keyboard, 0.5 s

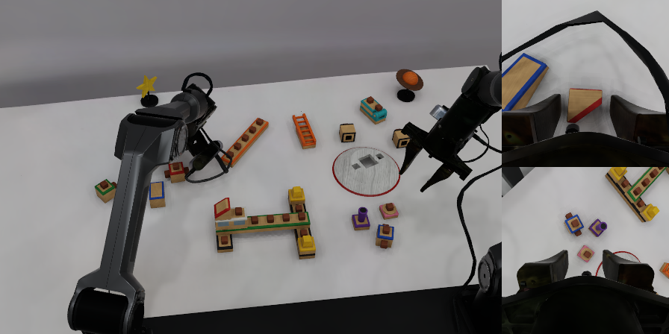R 313 898 808, -39 92 -9, -74 -25 63, 44. L -186 1027 1016, -36 86 36, 72 1 69, 53. Camera 1047, 0 73 68, 100 0 0

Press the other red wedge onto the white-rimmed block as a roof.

L> a1
